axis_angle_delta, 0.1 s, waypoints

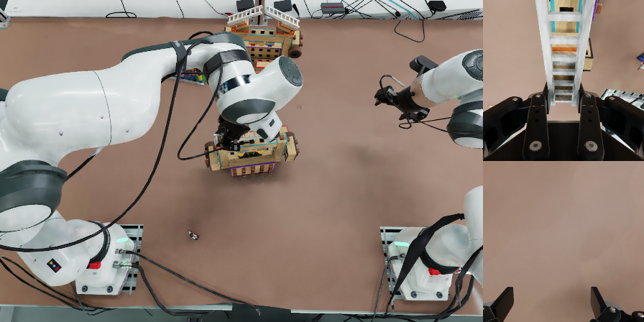R 419 -410 201, 25 5 -97, -49 -86 -17, 88. L 290 132 255, -4 47 -88, -99 -17 -4, 32. Camera -49 58 1044, 33 1 -95, 1 -100 -1

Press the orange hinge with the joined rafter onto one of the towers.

right position: 0.0 0.0 0.0; rotation: -0.81 -0.53 -0.24 0.3
left position: -0.4 0.1 -0.9; rotation: 0.81 -0.07 -0.58 1.3; gripper: 0.0
